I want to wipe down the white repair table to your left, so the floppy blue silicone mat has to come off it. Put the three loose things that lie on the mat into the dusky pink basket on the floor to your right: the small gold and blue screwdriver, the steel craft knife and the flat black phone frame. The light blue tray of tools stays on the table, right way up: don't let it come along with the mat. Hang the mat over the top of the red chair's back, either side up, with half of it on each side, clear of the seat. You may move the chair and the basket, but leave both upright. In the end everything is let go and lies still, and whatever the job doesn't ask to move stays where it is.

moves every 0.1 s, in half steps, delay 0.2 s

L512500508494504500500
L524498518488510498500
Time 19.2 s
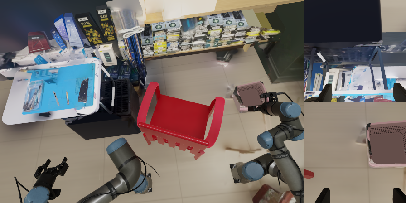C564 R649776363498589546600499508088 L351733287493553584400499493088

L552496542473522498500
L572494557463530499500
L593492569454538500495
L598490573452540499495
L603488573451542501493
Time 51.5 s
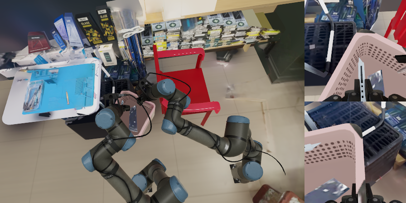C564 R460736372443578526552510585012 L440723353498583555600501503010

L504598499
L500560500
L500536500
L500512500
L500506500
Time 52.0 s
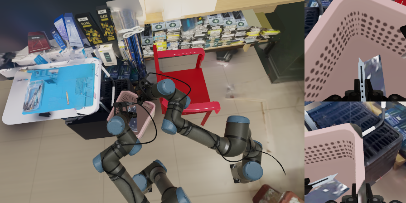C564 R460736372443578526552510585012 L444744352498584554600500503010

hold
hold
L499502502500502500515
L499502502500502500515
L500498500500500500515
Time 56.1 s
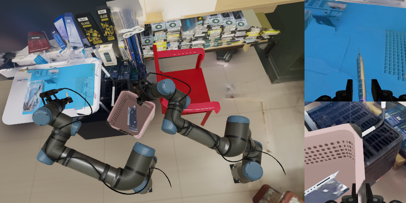C564 R460736372443578526552510585012 L351722371479572566595501530031

L498518506500500500495
L499512504500500500495
L502504501500500500469
L500504500499500497474
L500504500499500497475
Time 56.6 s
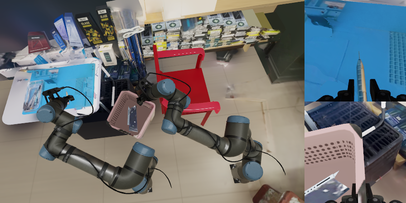C564 R460736372443578526552510585012 L350726376479572567596501530026

L499502502501500498487
L500502500500500500487
L500502500500500500487
hold
hold
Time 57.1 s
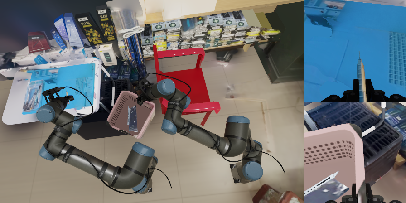C564 R460736372443578526552510585012 L350726376479572567596500530013

L505488497
L508476494
L531448487
L552430481498502499490
L598442476496506501490
L628466473494512500490
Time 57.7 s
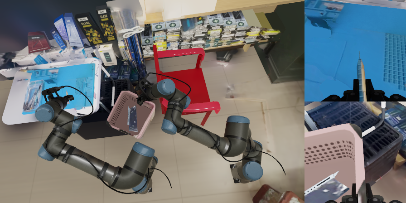C564 R460736372443578526552510585012 L353721374480572566596500530013

L651492473492514499490
L650496472492514499490
L650500472492512499490
L649500467492512499490
L648504465490512497490
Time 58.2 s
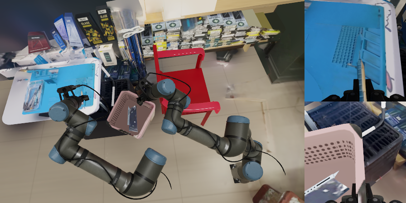C564 R460736372443578526552510585012 L383715368486576563598501521013

L648506465492514498490
L648508465492512498490
L648510463492512499490
L646512458492512499490
L644514457492512499490
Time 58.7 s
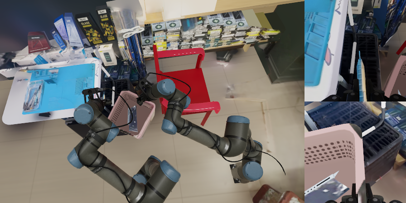C564 R460736372443578526552510585012 L417716360493580559599501511013

L630540460494510498490
L618564464494510498490
L570604478496506499490
L535624490
L504624499
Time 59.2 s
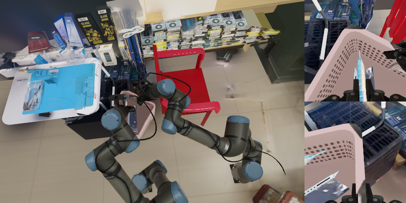C564 R460736372443578526552510585012 L445723352498583555600500504013

L502602501
L499562502
L500538500
L500512500
L500506500
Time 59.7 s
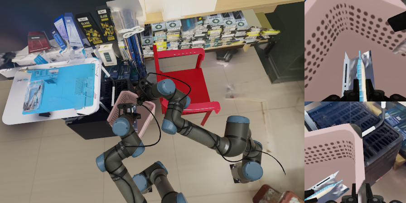C564 R460736372443578526552510585012 L449748351499584554600500502013

hold
hold
L500502500500500500514
L500500500500500500514
L500498500500500500514
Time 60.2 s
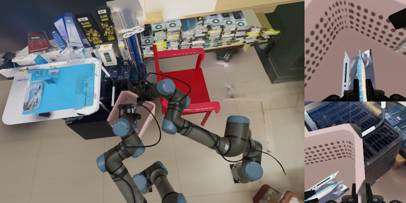C564 R460736372443578526552510585012 L449749351499584554600500502013

L500494500500500500508
L499480502
L499466502
L499430502
L500404500
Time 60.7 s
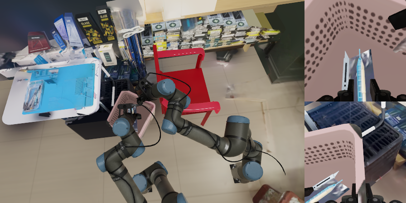C564 R460736372443578526552510585012 L449747351499584554600500502027

L500374500
L500368500
L500362500
L499364502
R508484496 L500372500
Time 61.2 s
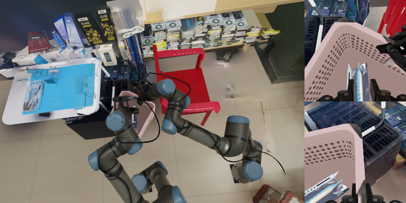C564 R460736372443578526552510585012 L449727350499584554600500502027

R518468491 L500380500
R549436471 L502414501
R571418453 L499440502
R597406432 L500474500
R604416424 L500486500
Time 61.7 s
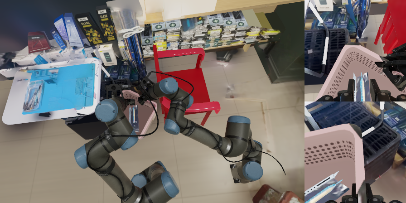C564 R466729369443578525552510585012 L449699351499584554600500502027

R613422416
R613424416
R613426416
R612426418
R618428426
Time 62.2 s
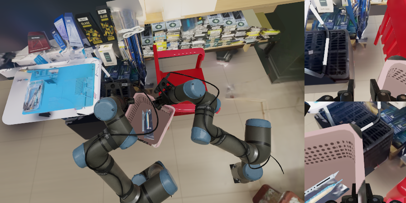C564 R490710351443578526552510585012 L449696351499584554600500502027

R623432436500504500490
R635440465500510500490 L489500503502498501500
R643448487500514500490 L475502507501492503500
R647464526501518498490 L440508519505480506510
R646476548499522497490 L416514528506468506510
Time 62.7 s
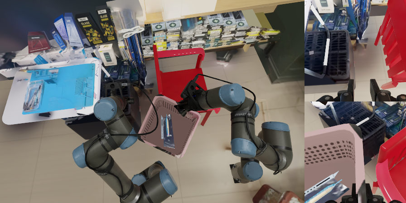C564 R518694338444578528555511583012 L448696351498584555600500503027

R640488576499526497490 L388520536508460507520
R635494583500526500490 L382520536508456509511
R631500590500526500490 L375520538508454509519
R631500590500526500490 L375522538510454509510
R633504589500528500490 L374522540510454509516
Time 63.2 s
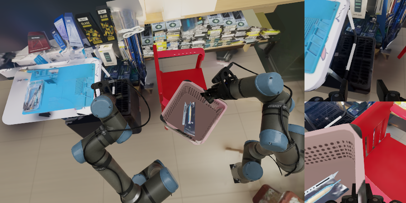C564 R550689351450578537569510571012 L426699358478580556595505530046

R635508585500528500490 L375524538508456509508
R636514581500526500490 L374524540508456509514
R637516579500526500490 L375526538508456509507
R640524576500526500490 L375526538508456509511
R638526573500526500490 L377526537508456509505
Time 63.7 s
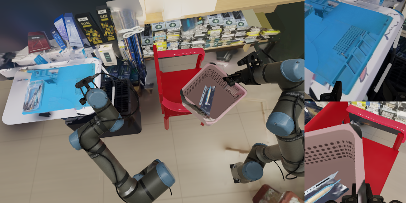C564 R581691371459578547583511555012 L398703367453573549578509562066

R640534569500526500490 L377526538508456509509
R639538565500526500490 L377528538508456509505
R640546561500526500490 L377526538508458509507
R641548559500524500490 L377522537510458509500
R637560556498524499490 L375524536510458509505
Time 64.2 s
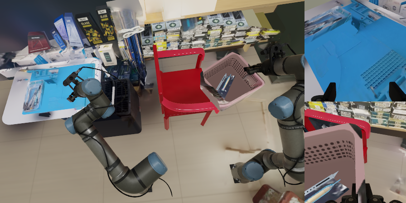C564 R609697385468578554592511539012 L372708375435567535554509584078

R636566554498524499490 L375526536510458509500
R629580551498522499490 L375526536508458509500
R625586548500520500490 L377526537508458509500
R616600545500518500490 L380526535508458509500
R611606540500516500490 L380528535508460509500
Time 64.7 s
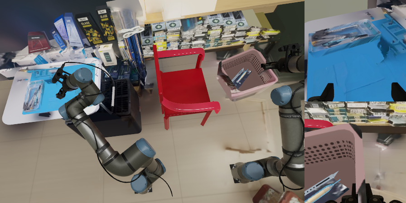C564 R643712399480578559598511519012 L341714384420559513520505598083

R600618536500514500490 L396524530506472506500
R595622532500512500490 L410520526503484503500
R581628530500510500490 L443514515
R574626525500508500490 L461510511
R549602518498506499490 L486506504
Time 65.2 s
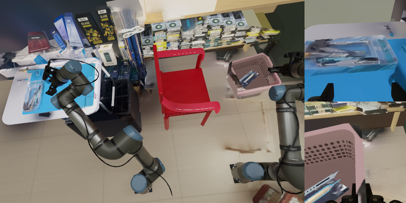C564 R667737408487578561599511508012 L318719391416554497497500600083

R532574510 L493502502
R513534504
R508518502
hold
hold
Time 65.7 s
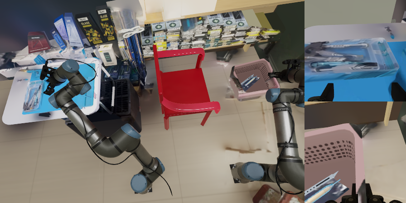C564 R676754411489578561599510504012 L314720392416554497496500600083

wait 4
R508516502 L492508499
R515530505 L483518501501500496500
R536570511 L465532499500500494500
R550598516 L453540498501500492500
R563626520 L442524490
R565630521 L442508486
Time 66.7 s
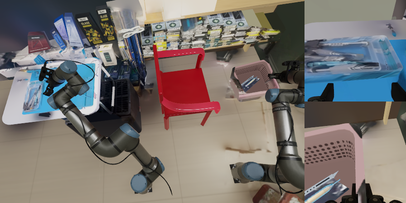C564 R680762412489578561599510504012 L310724392418557497496500600083

R567634521 L431496480501500503500
R567634521 L421498479501502504500
R567634521 L415498477
R567634519 L415496477499504504500
R567634519 L419496476
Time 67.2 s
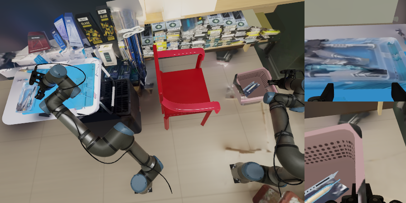C564 R695792417489578561599510504012 L295726388418557498497500600083

R567634519 L423498478
R565636521 L429500480501502503500
R559636519 L431502480
R544642514 L446502485
R529646507 L461502490
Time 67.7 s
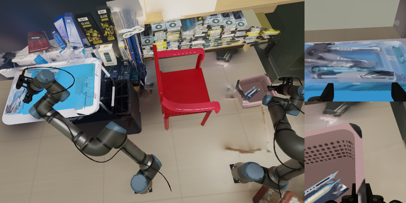C564 R710822422489578561599510504012 L278725383417555499499500600083

R512618502 L484500497
R504584499 L494498498
R500542500
R499528497
R499510497
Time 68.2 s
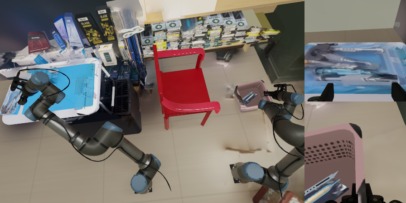C564 R715847423489578561599510504012 L271726382416555499499500600084

R499508497
R501504498
R501504498
hold
hold
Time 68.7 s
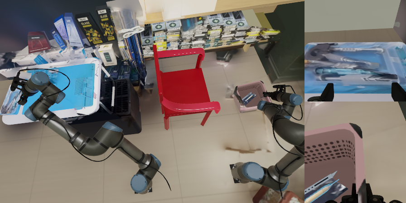C564 R715850423489578561599510504012 L271726382416555499499500600084

hold
R498502499500500500530 L517492499
R498500499500500500530 L534484498
R498498499500500500530 L580468498497508501500
R500496500500500500521 L612456498496516501500
R500478500500500500509 L641460505492540498488
R499458502 L643466512490558497488
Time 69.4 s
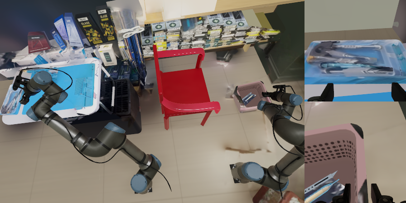C564 R715850423489578561599510504037 L280722381416555501502501600084

R501412498 L650480518489572496478
R502384492 L648480517488572498489
R506364475 L652490523486572498481
R508370461 L654494524486572498490
R508400463 L657500527487570496483
